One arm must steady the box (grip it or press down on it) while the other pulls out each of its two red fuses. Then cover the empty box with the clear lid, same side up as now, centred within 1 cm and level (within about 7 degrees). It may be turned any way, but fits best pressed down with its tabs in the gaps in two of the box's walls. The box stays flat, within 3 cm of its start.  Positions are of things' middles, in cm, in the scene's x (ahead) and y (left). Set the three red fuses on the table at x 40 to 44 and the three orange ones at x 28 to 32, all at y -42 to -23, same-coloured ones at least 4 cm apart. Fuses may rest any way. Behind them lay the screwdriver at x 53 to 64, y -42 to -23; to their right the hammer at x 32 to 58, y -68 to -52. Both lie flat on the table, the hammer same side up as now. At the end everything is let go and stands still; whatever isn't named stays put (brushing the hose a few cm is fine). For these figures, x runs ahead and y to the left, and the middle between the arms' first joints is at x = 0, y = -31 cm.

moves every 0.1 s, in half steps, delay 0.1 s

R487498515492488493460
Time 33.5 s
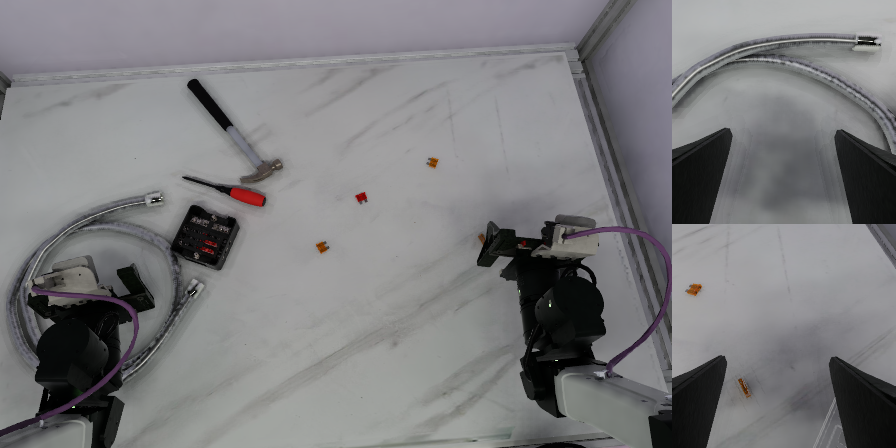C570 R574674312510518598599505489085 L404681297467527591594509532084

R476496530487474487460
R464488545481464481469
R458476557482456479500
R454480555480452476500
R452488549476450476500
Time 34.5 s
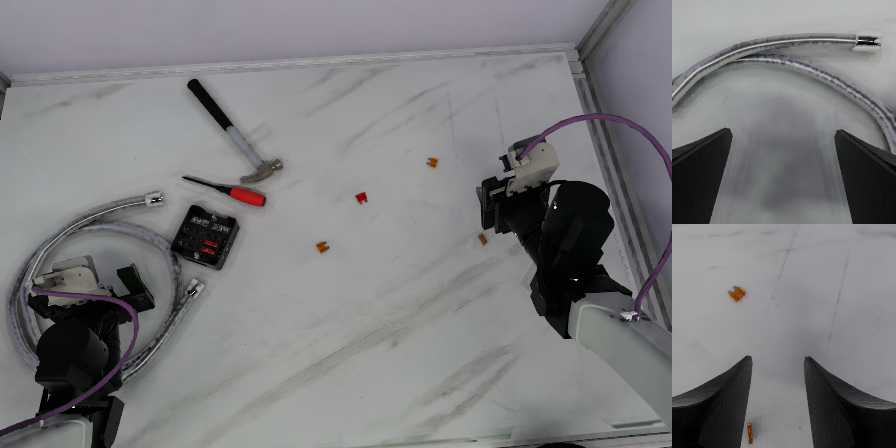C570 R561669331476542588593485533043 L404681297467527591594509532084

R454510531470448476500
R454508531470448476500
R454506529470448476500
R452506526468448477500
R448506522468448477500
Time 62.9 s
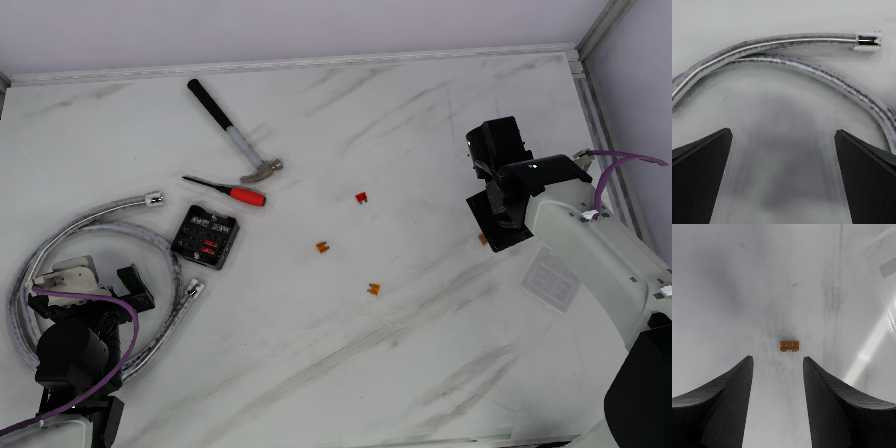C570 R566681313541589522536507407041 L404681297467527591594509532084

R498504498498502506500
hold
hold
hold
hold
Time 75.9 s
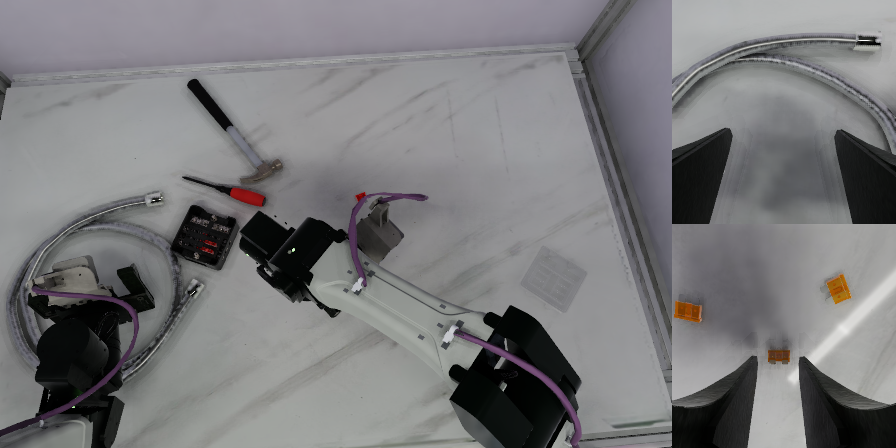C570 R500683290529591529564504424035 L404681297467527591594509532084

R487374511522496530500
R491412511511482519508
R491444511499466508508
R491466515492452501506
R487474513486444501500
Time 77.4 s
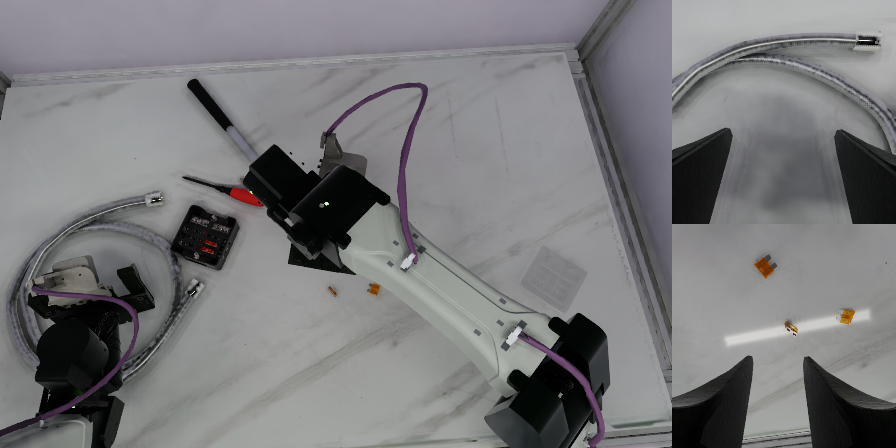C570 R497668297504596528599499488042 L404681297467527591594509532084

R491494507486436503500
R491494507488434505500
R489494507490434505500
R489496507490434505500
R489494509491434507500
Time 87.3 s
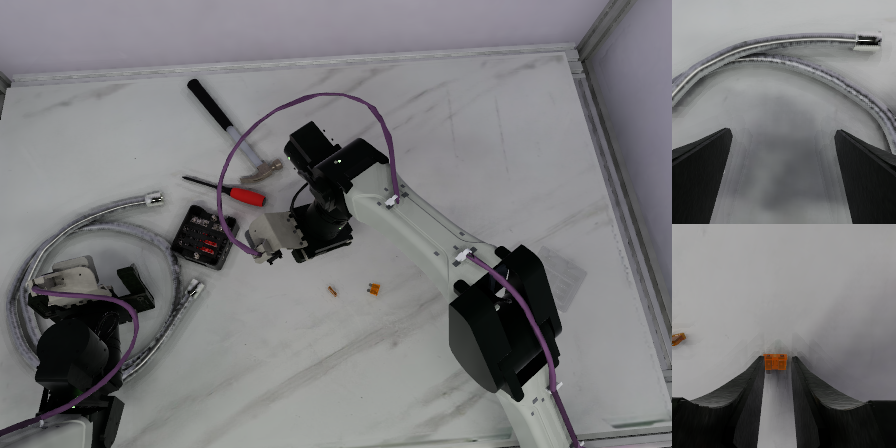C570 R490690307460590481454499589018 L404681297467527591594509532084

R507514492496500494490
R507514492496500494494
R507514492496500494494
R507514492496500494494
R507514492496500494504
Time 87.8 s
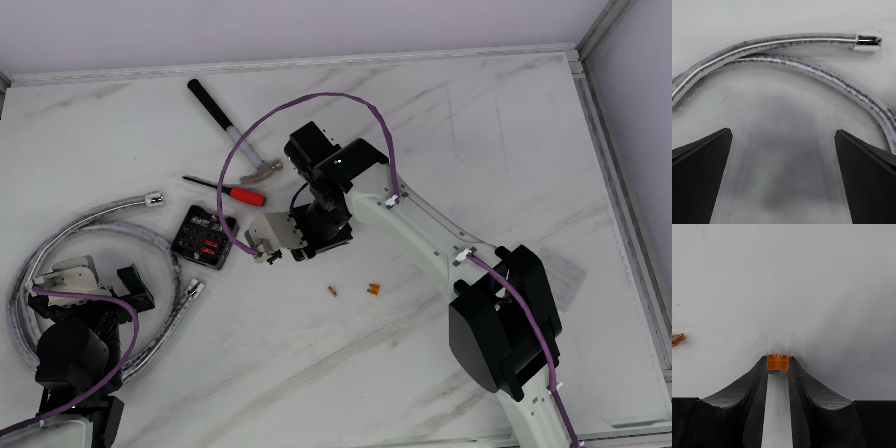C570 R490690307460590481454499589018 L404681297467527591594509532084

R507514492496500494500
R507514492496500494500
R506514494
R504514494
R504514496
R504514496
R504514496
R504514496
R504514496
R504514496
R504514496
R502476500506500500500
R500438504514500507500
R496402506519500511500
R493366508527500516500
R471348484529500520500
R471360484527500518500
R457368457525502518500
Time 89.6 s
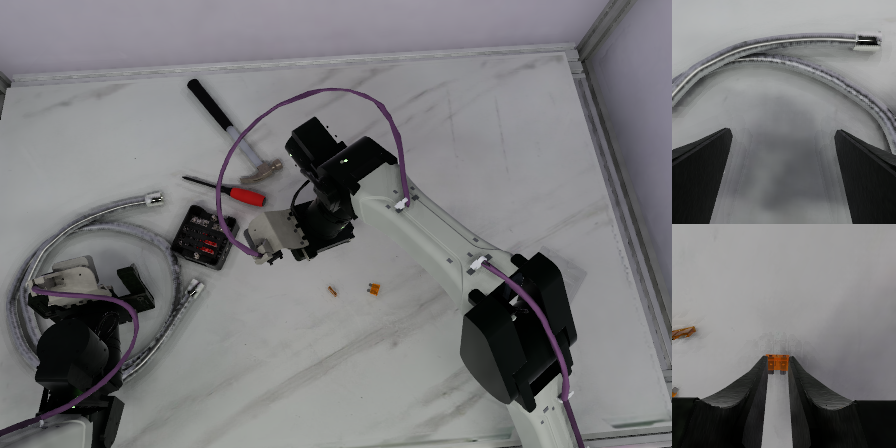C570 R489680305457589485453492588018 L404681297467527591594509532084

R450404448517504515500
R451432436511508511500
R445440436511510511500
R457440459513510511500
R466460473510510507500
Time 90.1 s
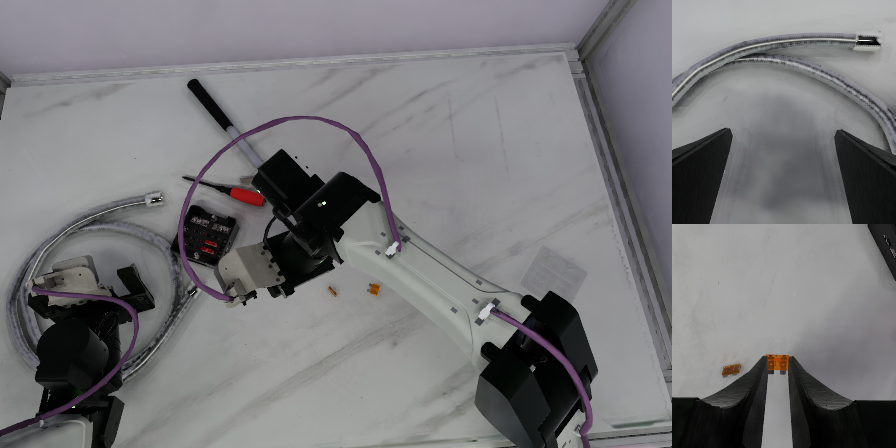C570 R480678289457589483451493587018 L404681297467527591594509532084

R473478488508512505500
R481488493506512502500
R486504497502510498500
R490512501502508498500
R493516510502506496500
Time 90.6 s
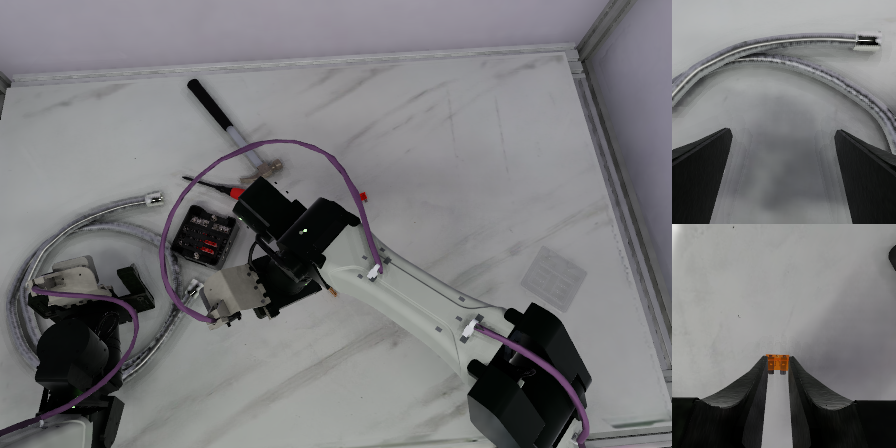C570 R478682285459589482453496588018 L404681297467527591594509532084

R495512512502506496500
R495502512504504498500
R491486513506504502500
R491478515508504503500
R491476515508504503500
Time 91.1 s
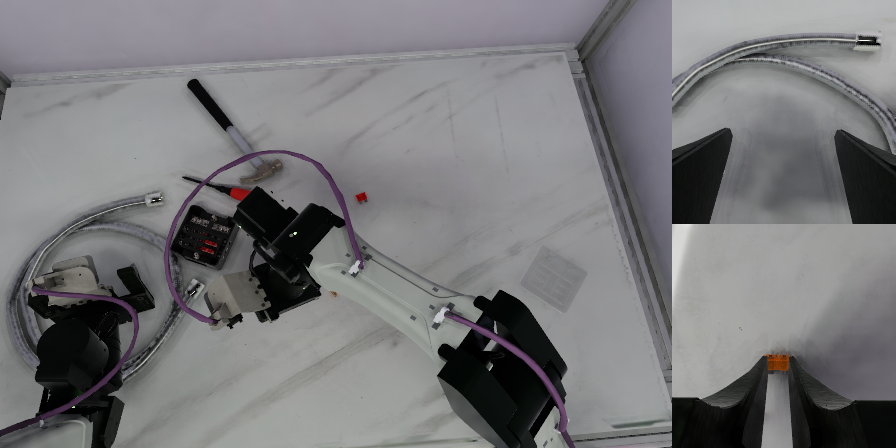C570 R479690284463590478453502588018 L404681297467527591594509532084

R491480513508504503500
R493484514506504500500
R493490514504504500500
R493490514504504500500
R493490512506504500500
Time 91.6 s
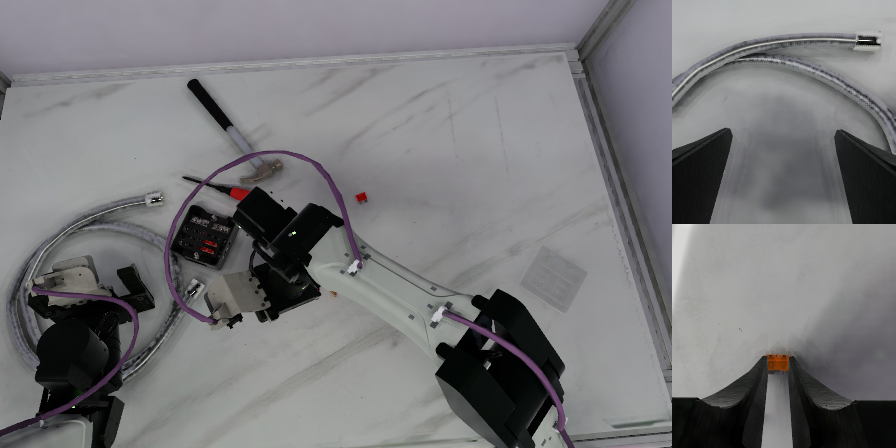C570 R479690285464590478453503588018 L404681297467527591594509532084

R493490512506504500500
R493490512506504500500
R493490512506504500500
R493490512506504500500
R493490512506504500500
R493490512506504500500
R495490512506502500500
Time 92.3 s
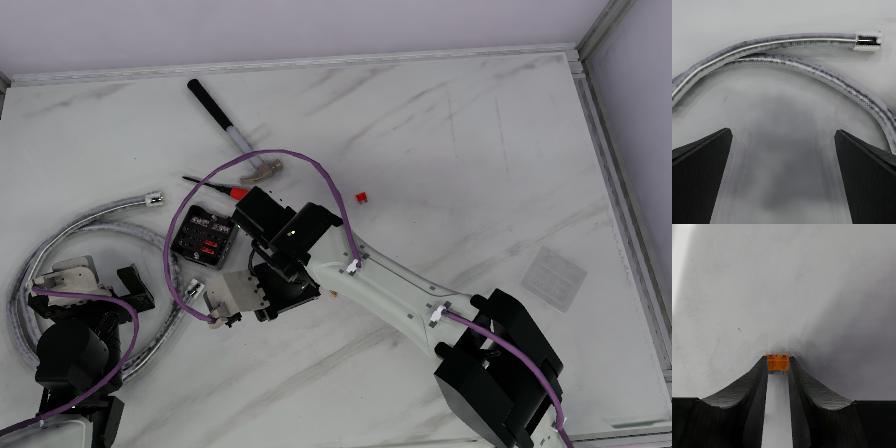C570 R479690285464591478455503589018 L404681297467527591594509532084

R495490510
R495490508
R495490508
R497490508
R497490508
R498490506
R497490508
R498490506
R498490506
R498490506
R498490506
R498490506504500502518
R498490506504500502518
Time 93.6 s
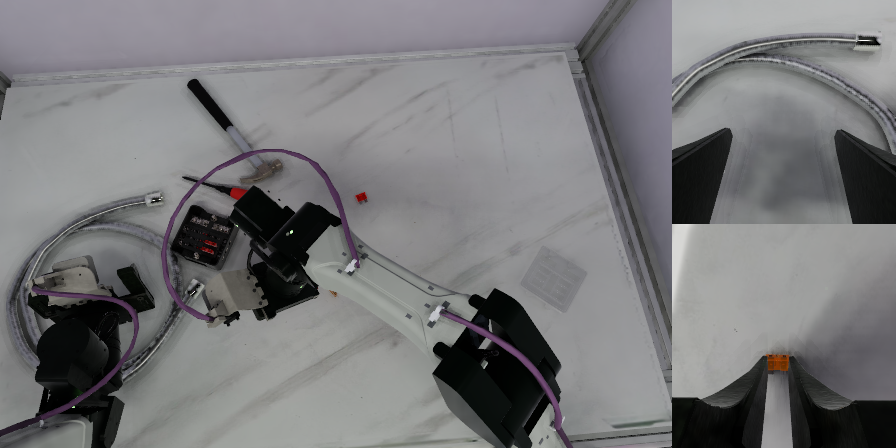C570 R478690285464591479455503589020 L404681297467527591594509532084

R498492506504500502515
R498492506
R496492504
R496492504
R496492504
R494460506507500509500
R491430507513500515500
R489402509516500521500
R489372509520500526500
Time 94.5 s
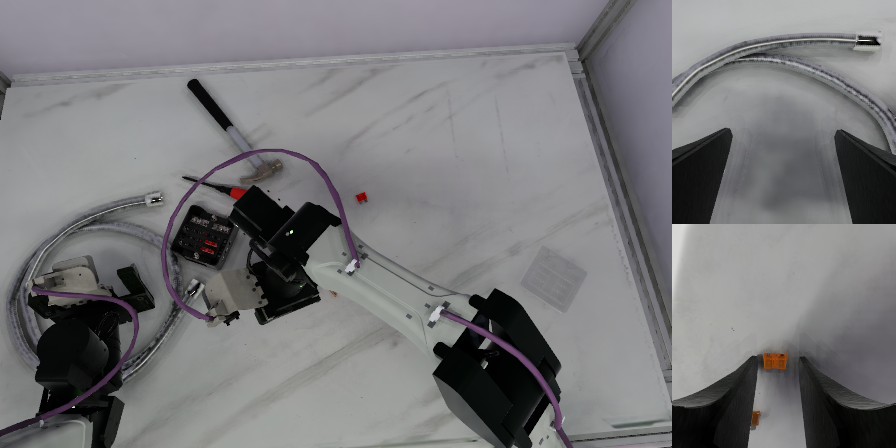C570 R478689286463591481455500589034 L404681297467527591594509532084

R493354515522508530508
R498356522522514530508
R513388535514530525506
R527422546509542519500
R536454555501552514500
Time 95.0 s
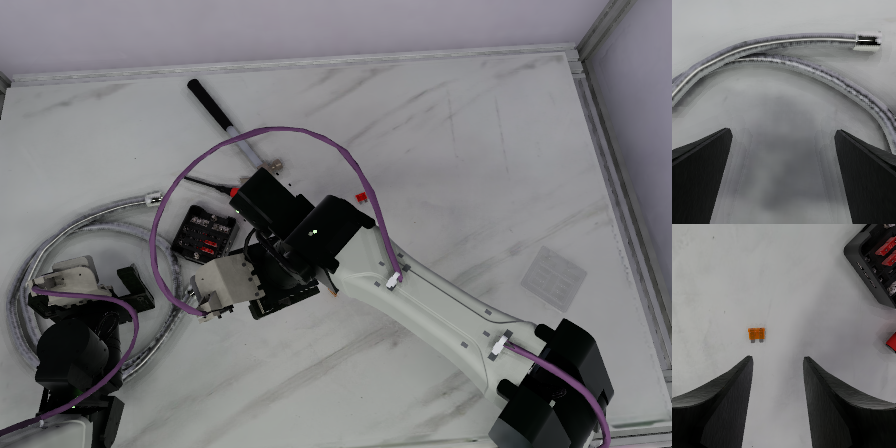C570 R477670290451587494464485592042 L404681297467527591594509532084

R541466561499558512500
R539466561499558514500
R536458559501558516500
R533452561503558518500
R533448563505558518500
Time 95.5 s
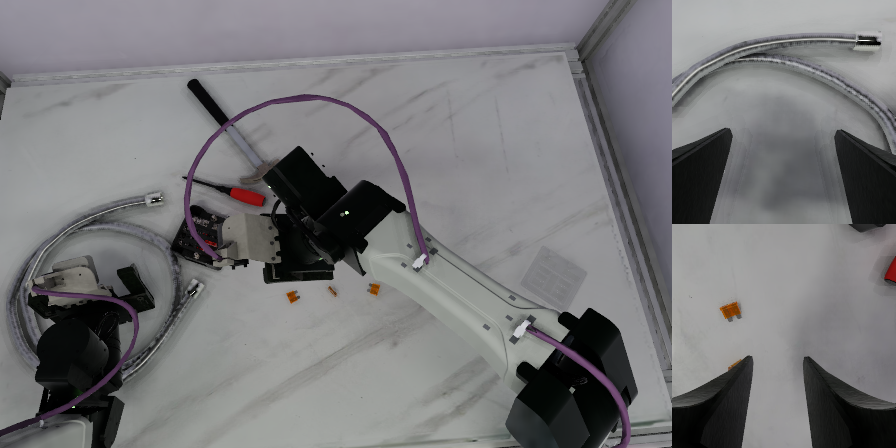C570 R485673300451587507496489599042 L404681297467527591594509532084

R533450563505560516500
R533452563503560516500
R535454563503560516500
R537456563503560516500
R537458563503560514500
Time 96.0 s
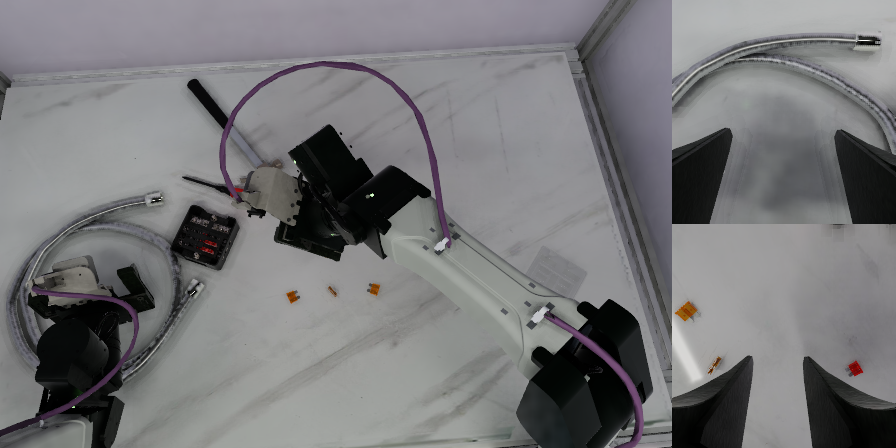C570 R492672310453585522530492595042 L404681297467527591594509532084

R537460563503560514500
R535462563503560514500
R535464567503560514500
R535464571505560514500
R532466575505560514500
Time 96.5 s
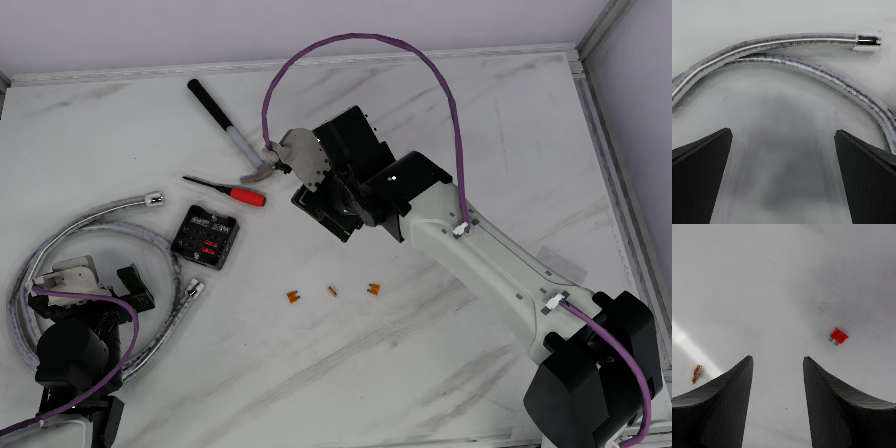C570 R500671319461585535560495580042 L404681297467527591594509532084

R532472575503560512500
R535474573503560512500
R537480571501560510500
R541484565499560510500
R538502555496552506500
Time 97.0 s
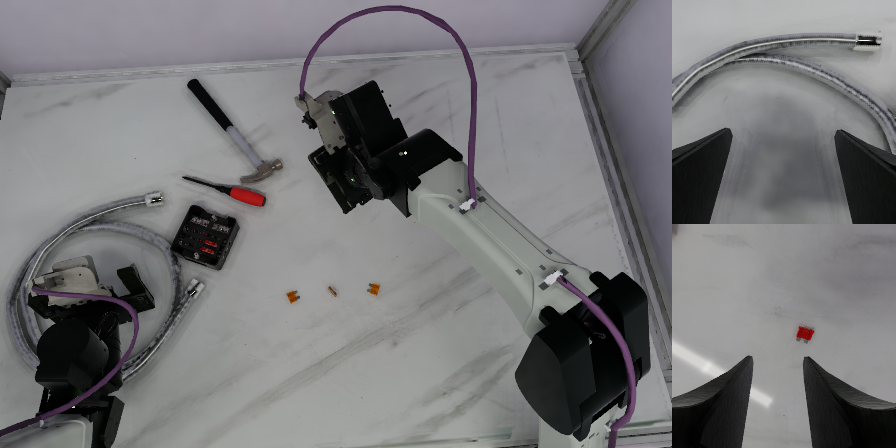C570 R505671330471584545583499555042 L404681297467527591594509532084

R533516539494542502500
R528524524492532499500
R521522514494522498500
R515510511496514498500
R513498511500510500500
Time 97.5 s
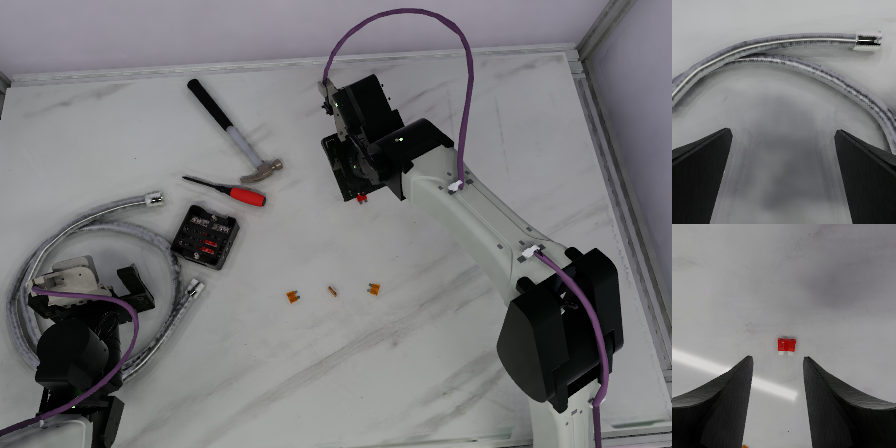C570 R509680334480588543592501540042 L404681297467527591594509532084

R511492513502506500500
R511492513502506500500
R511496511
R511500511500504498500
R511496513
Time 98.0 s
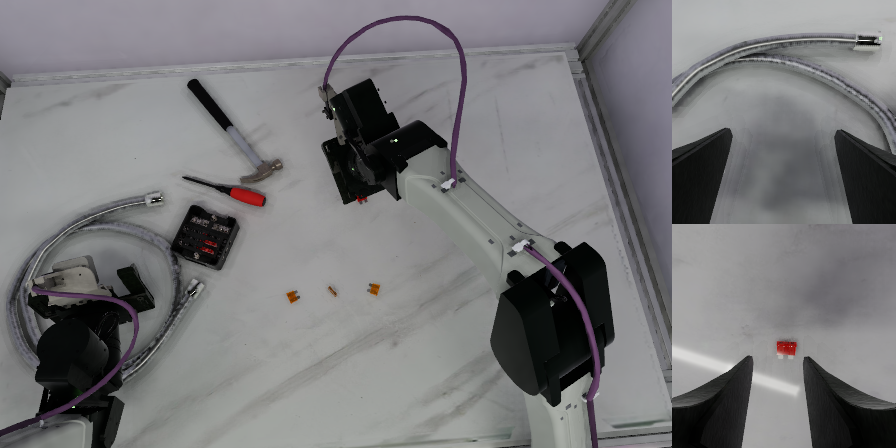C570 R509683333482589542592501539042 L404681297467527591594509532084

R511490513
R511484513
R511476513504504502500
R509474513506504502500
R509474513506504502500
R509474513506504502500
R509474513506504502500
R509474513506504502500
R509474513506504502500
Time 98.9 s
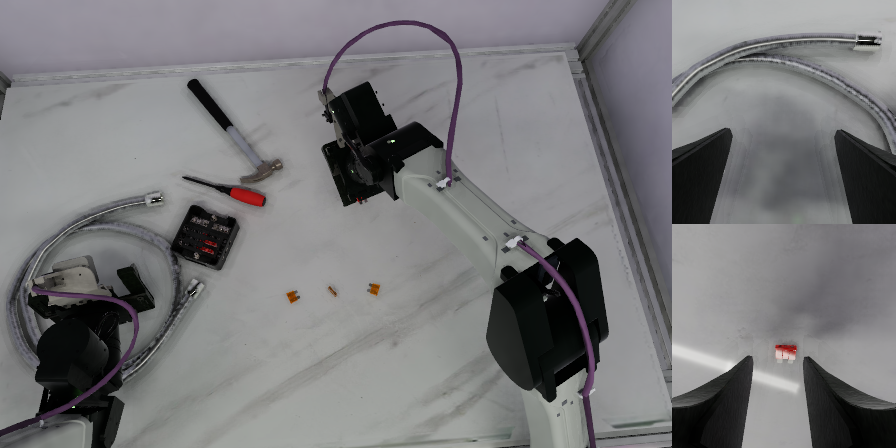C570 R510685334482590541592500539042 L404681297467527591594509532084

R505476510506504502500
R501476508
R498476506
R498476506
R498476506
R498476506
R496476506
R496476506
R496478506
R498478504
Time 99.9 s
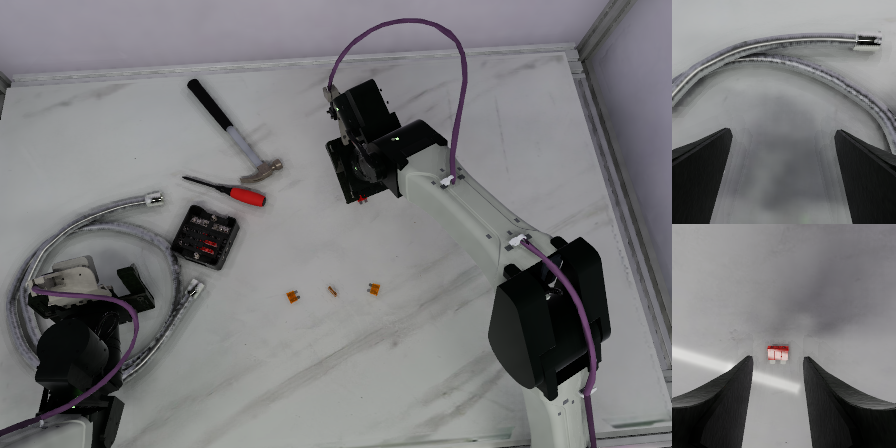C570 R511685335483590541593500537042 L404681297467527591594509532084

R498480504
R498480504
R498480504
R498480504
R498480504
R498480504
R498482504
R498486502
R498494502
hold
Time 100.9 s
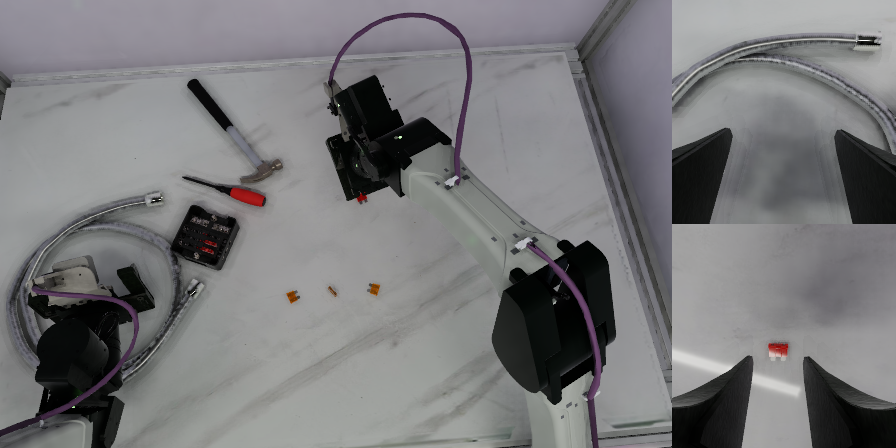C570 R511682335482588543593500537042 L404681297467527591594509532084

R498504500
R500504500
R500506500
R498506500
R498506500
R500506500
R500506500
R498506500
R500522496496498498500
R498534494494496496500
R498536494494496496500
R501546492492496495500
R503552492490496495500
R503558490490496493500
R501560490490496493500
R501566488488496493500
R503572488486496493500
R505578488487496491500
R505580486485496491500
R503574486486496493500
R503566488488496493500
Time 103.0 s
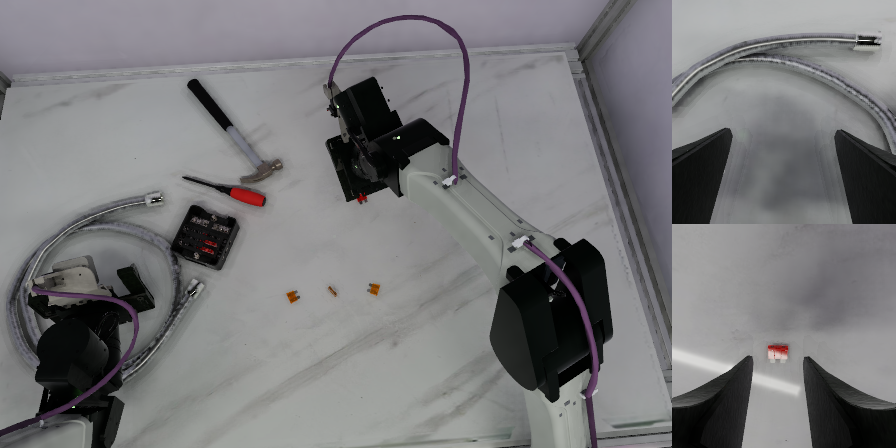C570 R511684335483589542593500537042 L404681297467527591594509532084

R503560488488496493500
R503560488490496493500
R503560488490496493500
R503560488488496493500
R505560488488496493500
R505560488488496493500
R505560488488496493500
R503560488488496493500
R503560488488496493500
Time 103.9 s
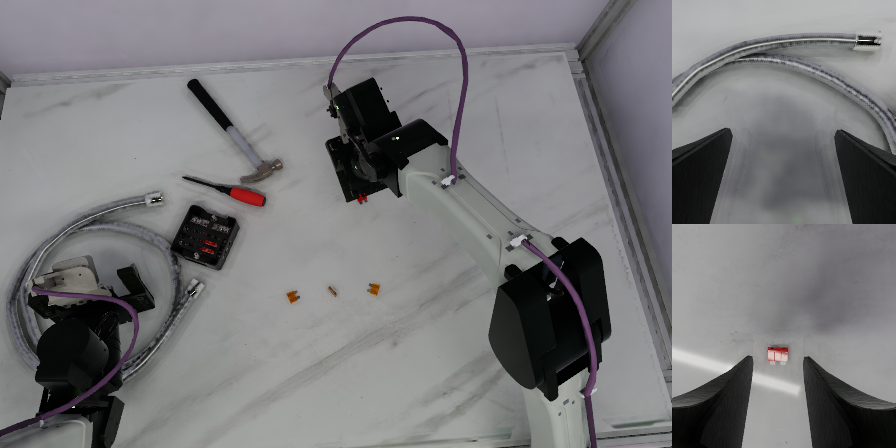C570 R511685335483589542593500537042 L404681297467527591594509532084

R503554488490496493500
R503542490492496495500
R503536492494496496500
R503534492494496496500
R503534492494496496500
R503534492494496496500
R503536492494496496500
R503536492494496496500
R503534492494496498500
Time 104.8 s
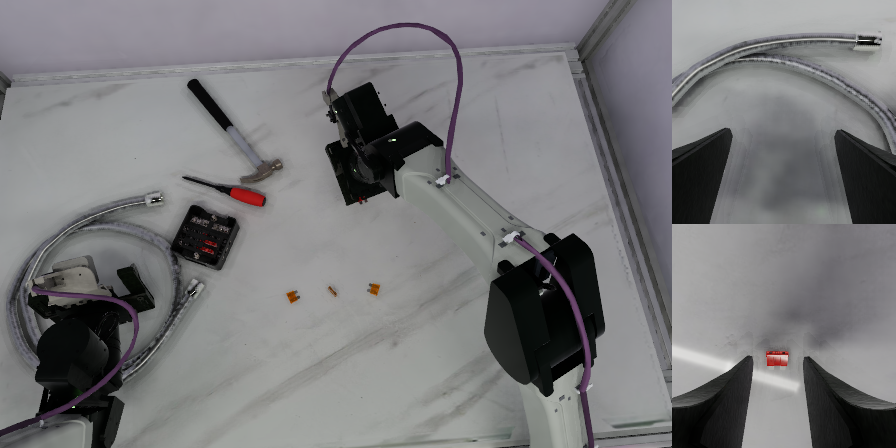C570 R511688335484590540593500538042 L404681297467527591594509532084

R505532490494498498500
R503532490494498498500
R503532488492498497500
R503532490492498497500
R503530490492498497500
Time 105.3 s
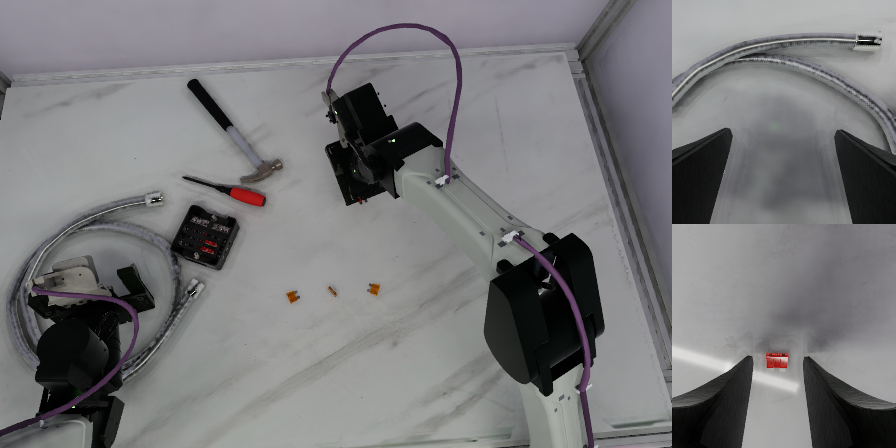C570 R511688335484590540593500538042 L404681297467527591594509532084

R501530488492498497500
R501530488492498497500
R501530488494498498500
R503530490494498498500
R503530490492498497500
R503530490492498497500
R503530488492498497500
R501528488492498497500
R501528488492498497500
R503534488492498495500
R503538488490498495500
R505544486490498495500
R505546486490498495500
R505540488490498495500
R503536488492498495500
R503534488492498495500
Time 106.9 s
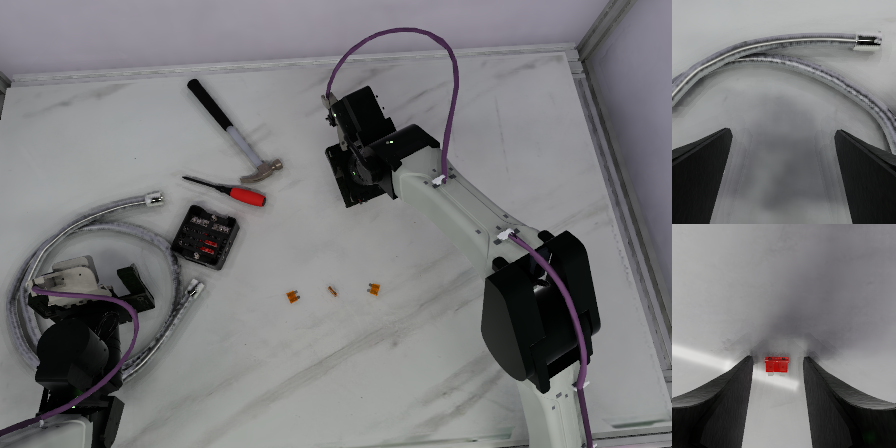C570 R511690334485591539592499538042 L404681297467527591594509532084

R503534488492498495500
R505534488492498495500
R505534488492498495500
R505534488492498495500
R505534488492498495500
R505534490492498495500
R505532490492498495500
R507532490492498497500
R505532490492498497500
R505532488492498497500
R501532488492498497500
R503532488492498497500
R500518494496498498494
R500504500500500500494
R500504500500500500488
R500504498498500500488
R498504498498500500488
R498504498498500500488
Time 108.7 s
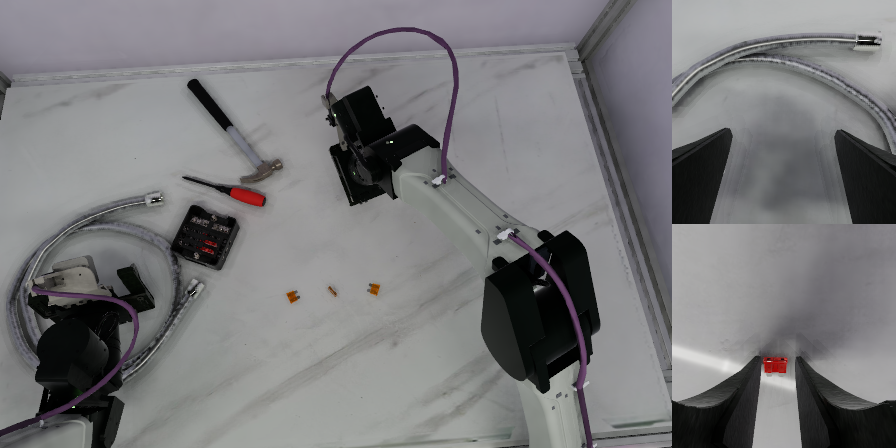C570 R511690335485591539592499538025 L404681297467527591594509532084

R498504498498500502488
R500504498498500502488
R498504498498500502490
R496504496498500502494
R496504496498500502494
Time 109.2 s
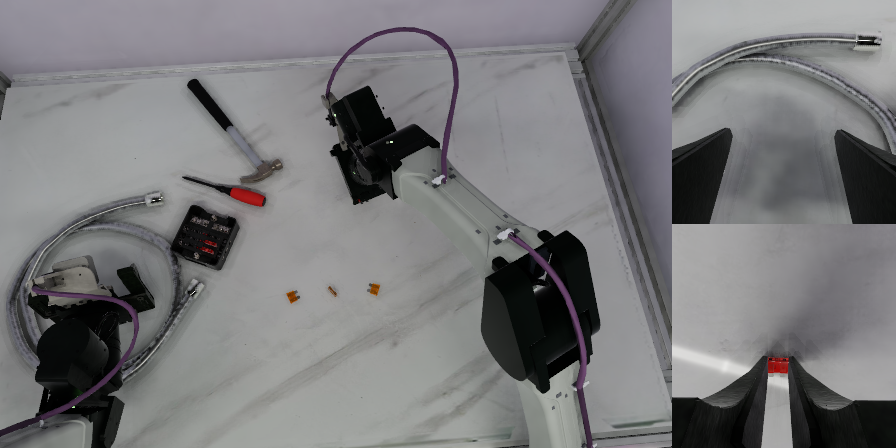C570 R511690335485591539592499538018 L404681297467527591594509532084

R496506496498500502494
R498506498498500502504
R498504498
R498506496
R496504496
R496506496
R496466500506500504500
R494430504513500509500
R492392505519500513500
R489356509527500518500
R464352501527496518500
R443368488523494516500
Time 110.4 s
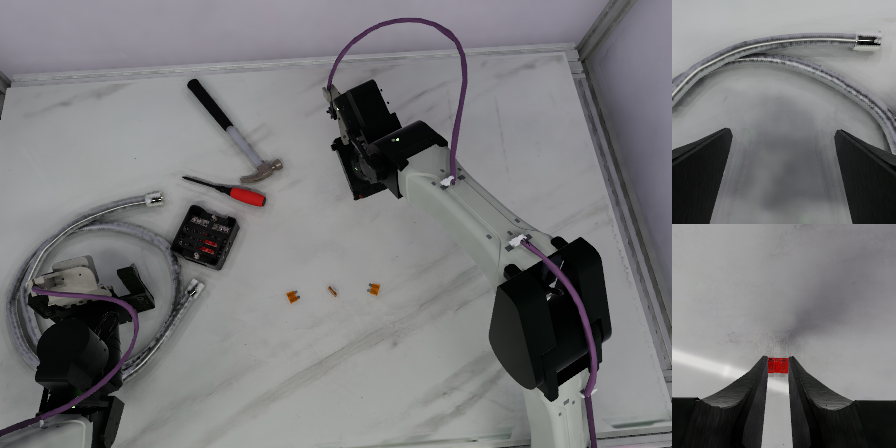C570 R511679336482587546592500538018 L404681297467527591594509532084

R433404479515492513500
R417438464507490509500
R413456455504490506500
R413464455502490504500
R434476467500494504500
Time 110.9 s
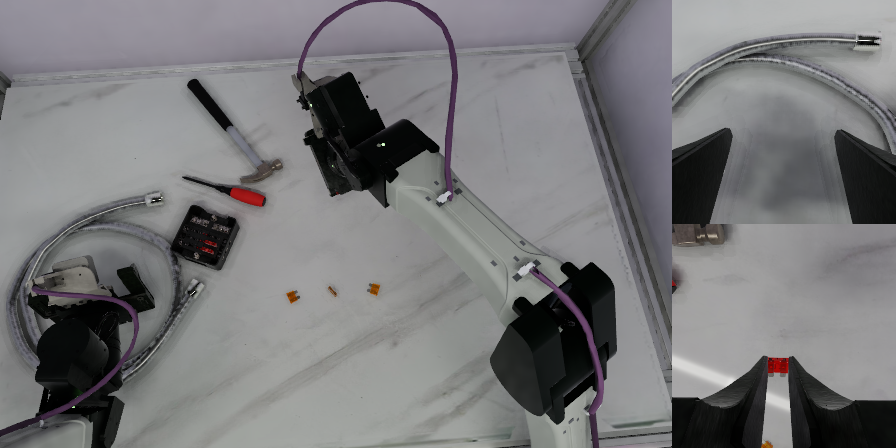C570 R496669331473583549589501546018 L404681297467527591594509532084

R436492467496496502500
R435506463494496500500
R425508458492494497500
R435504461494494498500
R449524464490496495500
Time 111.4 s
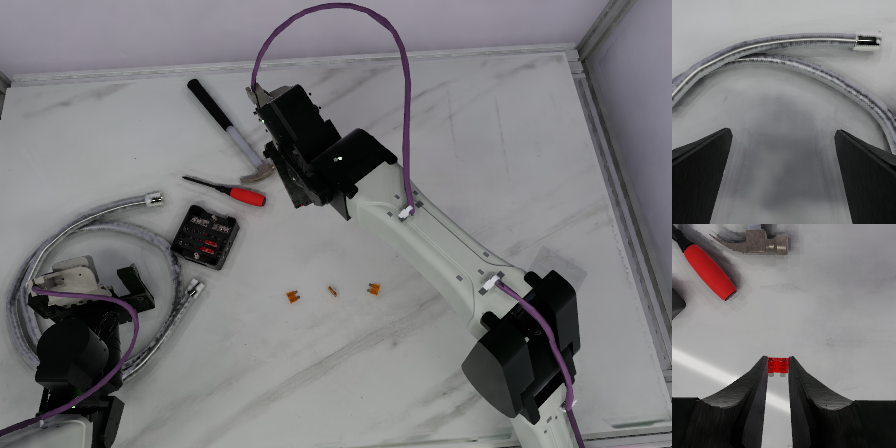C570 R482669326470583546585502552018 L404681297467527591594509532084

R468546470489500491500
R480554478489502491500
R489560481487502489500
R493550481489502491500
R495536488492502493500
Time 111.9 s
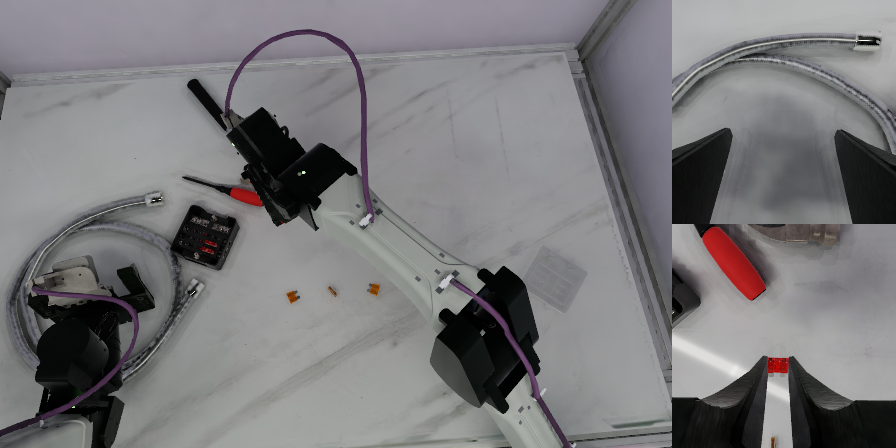C570 R478681322474588540585500553018 L404681297467527591594509532084

R497524490494502496500
R495520492494502496500
R495510492
R495510492
R497508488
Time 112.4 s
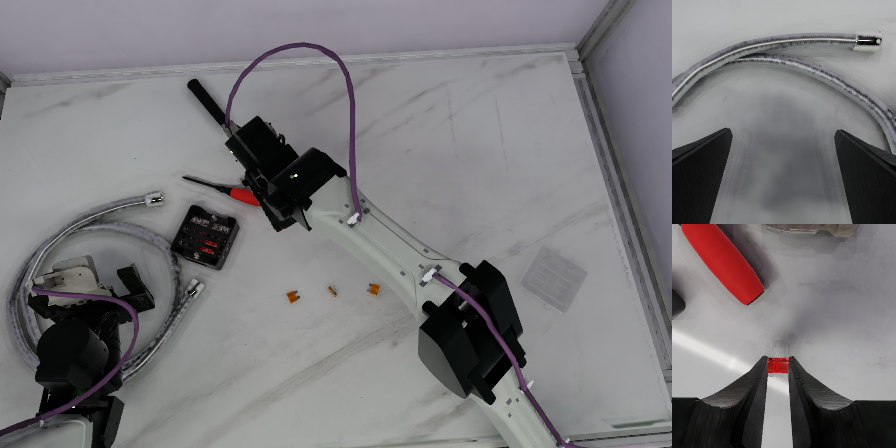C570 R478686322477590537585500553018 L404681297467527591594509532084

R497508488496502498500
R499514488494502496500
R499520488494502496500
R499518488494502496500
R497508490
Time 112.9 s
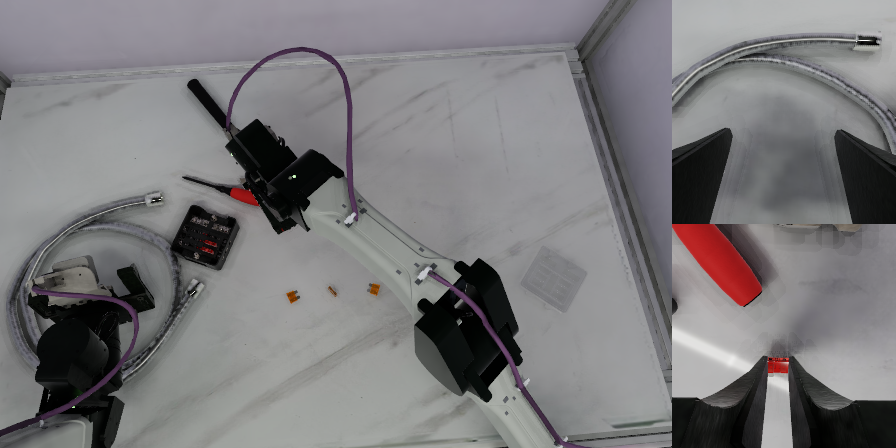C570 R479689322479591535585499553018 L404681297467527591594509532084

R497498490
R495494492
R495492492
R495492492
R495492492
R495492492
R495494492
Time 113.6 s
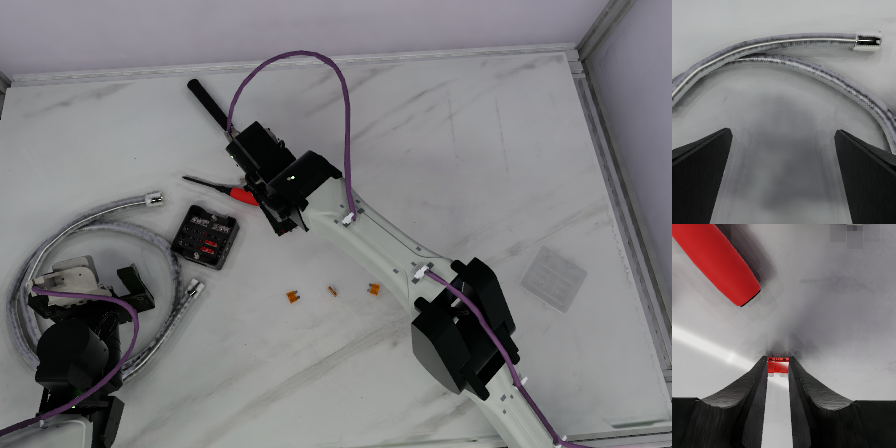C570 R479689321479591535585499553018 L404681297467527591594509532084

R496496494
R498498496
hold
hold
hold
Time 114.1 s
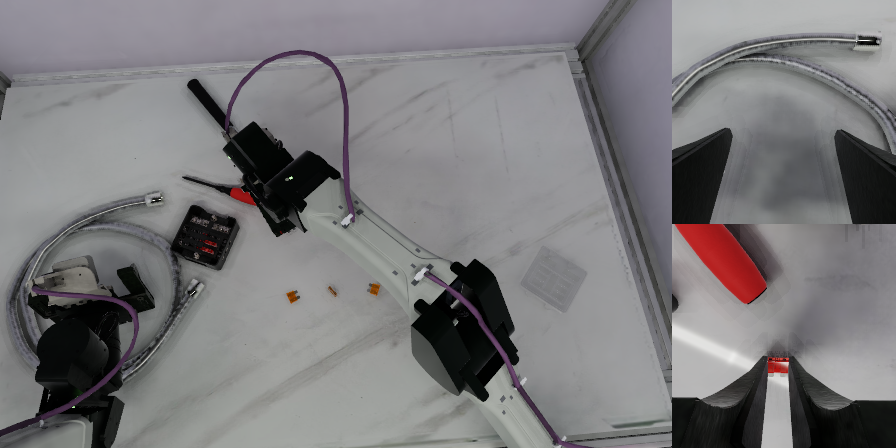C570 R478689321479591535585499553018 L404681297467527591594509532084

hold
hold
L502470504510500499460
L503440508518502497460
L503430508520502498460
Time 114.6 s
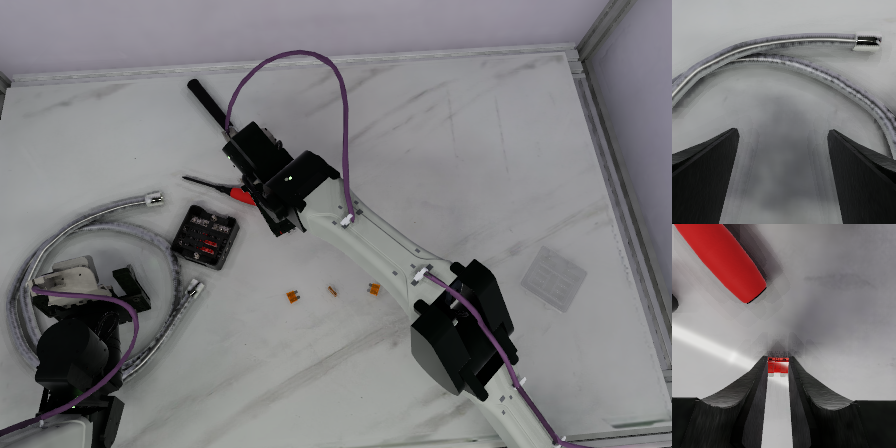C570 R478689320479592535585499553018 L404679298467525591594508532046

L515434513509512487460
L529454518492522477460
L538478523474530470475
L543496521465534465500
R500506500 L549526514453536464500
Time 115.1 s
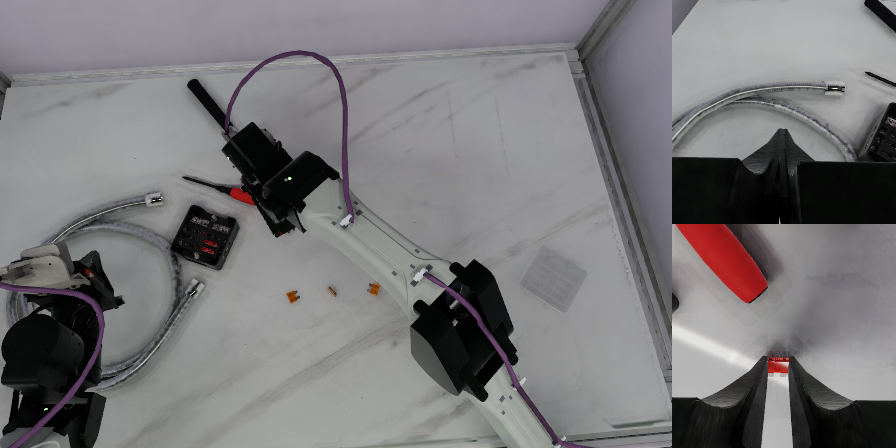C570 R478689320479592535585499553018 L407664303478522595597497523000

R500510500 L552544504447538464500
R500510500 L554538500449538462500
R500508500 L554532500451538462500
R500510500500500500518 L554534500451538462500
R500510500500500500518 L556530498451538460500
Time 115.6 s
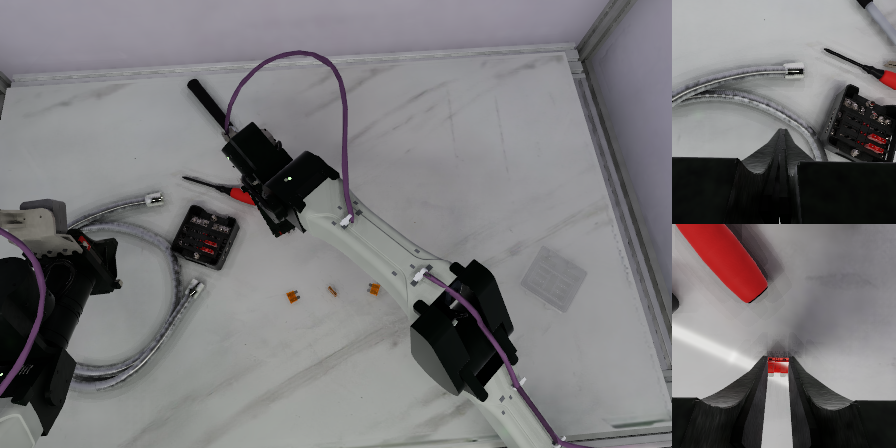C570 R478689320479592535585499553020 L415668308503547588598483506000

R498480502506500504515 L556526498451538460500
R498450504509500509500 L554520496453536460500
R496422506513500513500 L555516494453536460500
R491390507519500517500 L555514492453536460500
R481360509524496524500 L553512490453538460500
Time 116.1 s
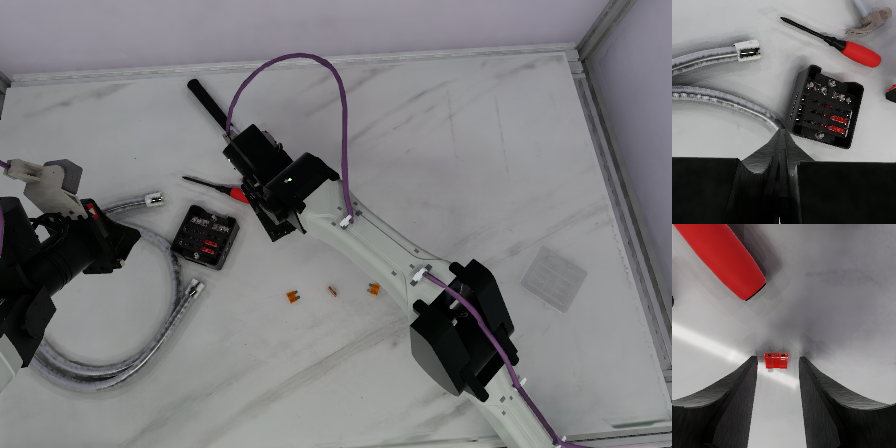C570 R479688320479591535585499553035 L424671312529564571593464495000

R475350508528494528500 L553508488455538460500
R456372497528482530494 L551508486457540461500
R441402485528470528494 L552504482457540461500
R428434476526458526488 L552502482455540460500
R418450472526452526488 L552500480455538460500
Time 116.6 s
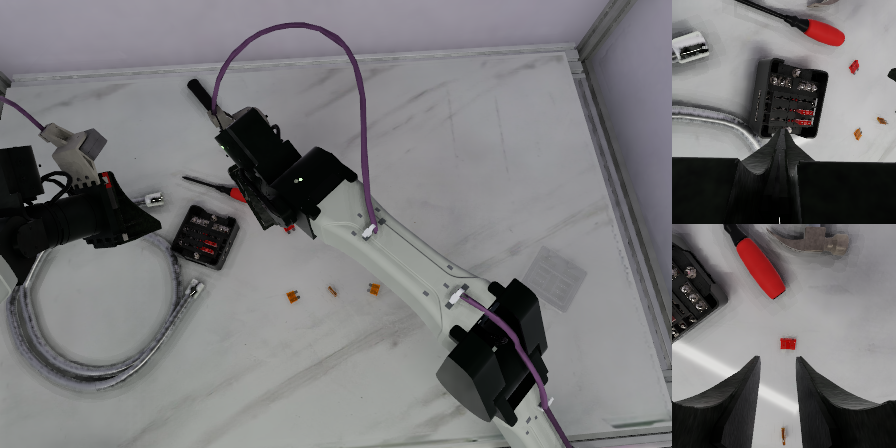C570 R473671319466583545581502559028 L432673315553570548583445488000

R412452471528448528488 L552500478455538458500
R412444475530446530491 L554504472453538458500
R409432477531446534495 L553518468451536458500
R407424477533444537500 L549530464447532460500
R406426473531444534500 L544550455450522466500
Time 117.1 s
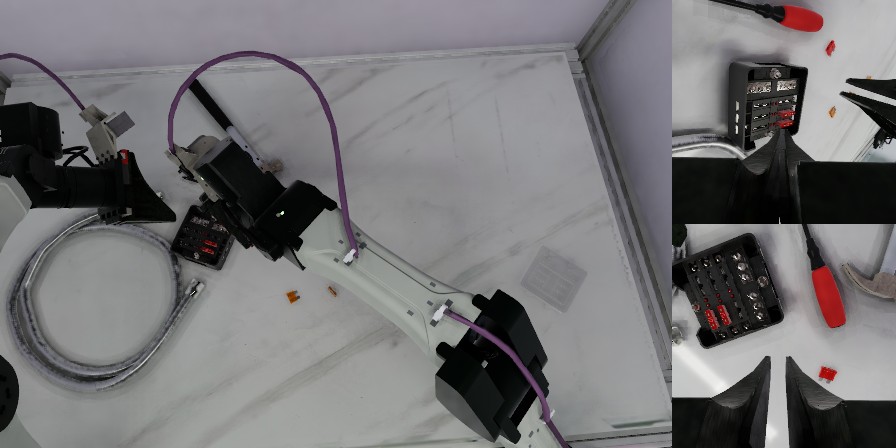C570 R459673313447575540562502579013 L438678318571567521570429489000

R406432469531444534500 L536562453452514470500
R422460474524452528500 L528546454462508477500
R439490479517460519500 L521526467473504480500
R461500487511472513500 L518504477485504483500
R474520494506480506500 L513498483489504487500
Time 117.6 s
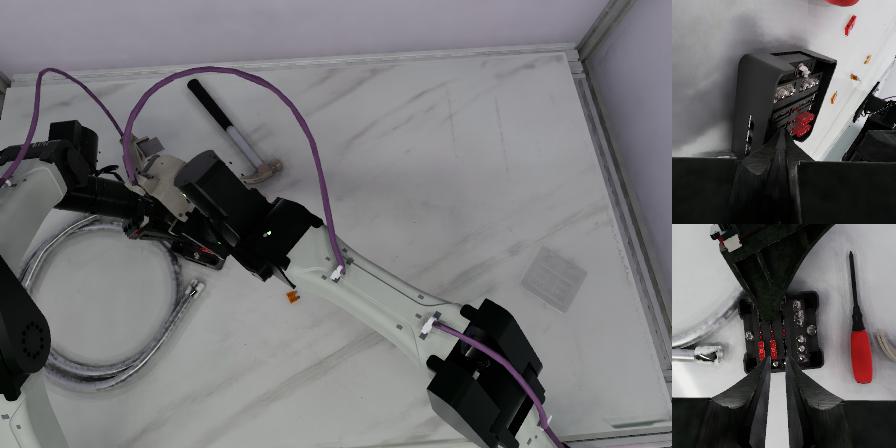C570 R447669309432565533543499591013 L441689313577564505564423500000

R482534495502486504500 L513500485491504487500
R486538495500488502500 L513500485489502487500
R486530495500488502500 L511502483491502489500
R488524493500488502500 L511502483491502489500
R488514493502490504500 L511502483491502489500
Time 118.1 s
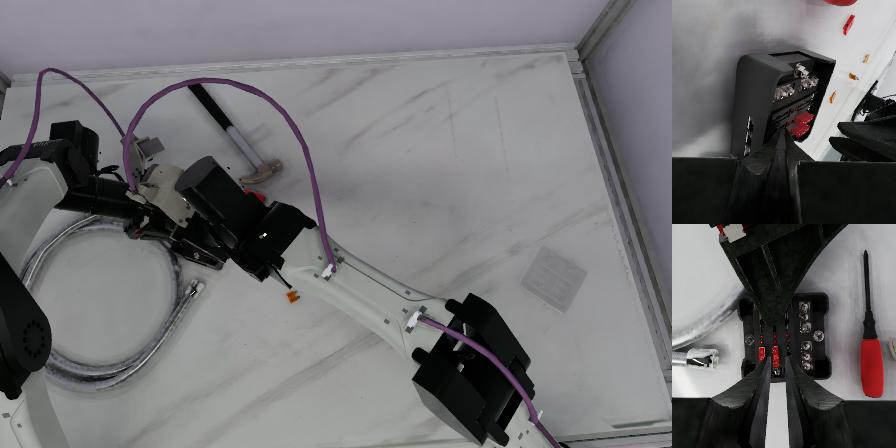C570 R447676309433567531540499591013 L441689313577563505563422500000

R488504495502490506500 L511506483489502489500
R488496495503490508500 L511510481487502489500
R488496495503490508500 L507514483488504493500
R488496495503490508500 L503520484490504497500
R490496495502490506500 L499524486492504499500
